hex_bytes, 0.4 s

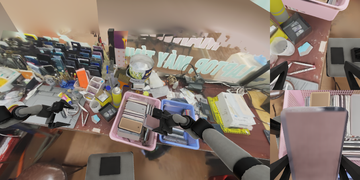R 160 596 178, -58 82 6, 23 8 97, 67. L -303 601 212, 70 71 7, 8 2 -100, 89. Camera 814, 7 83 55, 100 -8 0

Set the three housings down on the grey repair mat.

C1379FA358F2BC676C6A78C57C580F7EFBD97FD031
